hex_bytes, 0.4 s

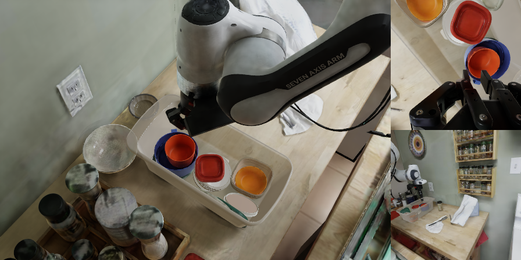R 4 721 450, -5 100 2, -93 -4 -37, 25. Camera 869, 0 85 52, 100 0 0

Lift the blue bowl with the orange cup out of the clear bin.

80481B8668368488E5B5C
